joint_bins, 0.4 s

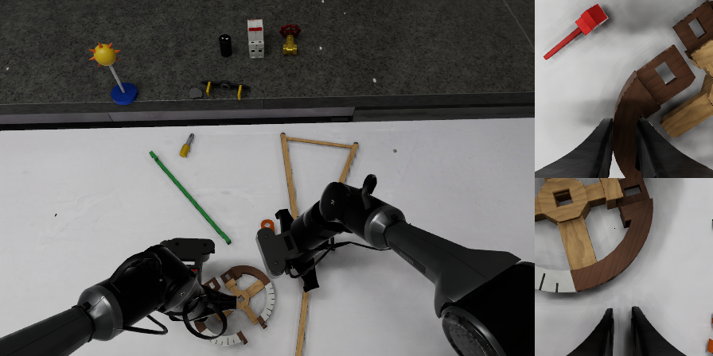R joints 30 114 -65 42 47 -108, 282 -50 13, -10 47 -88, 96 29 5, 9. L joints -43 99 -52 -3 46 -37, 203 97 38, 2 0 -100, -8 -100 0, 14. Camera 91 -23 710, 48 -2 -88, -5 -100 0

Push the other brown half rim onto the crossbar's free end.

127 128 129 130 127 127 20 128 128 128 128 128 128 0
